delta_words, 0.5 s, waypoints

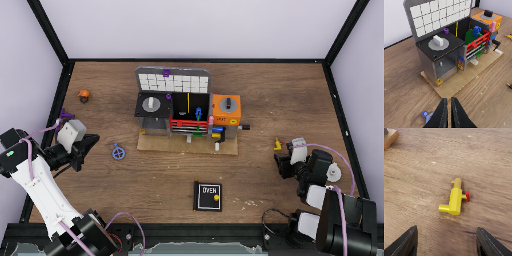R 332 943 452, -19 57 80, 97 0 23, 51. L -263 712 391, 65 37 66, 72 0 -70, 3. Camera 979, 1 86 51, 100 -1 0

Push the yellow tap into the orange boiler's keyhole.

R left 7 down 15 away 23 tipaway 1 cw 6 open 1 L right 0 tipaway 0 close 1
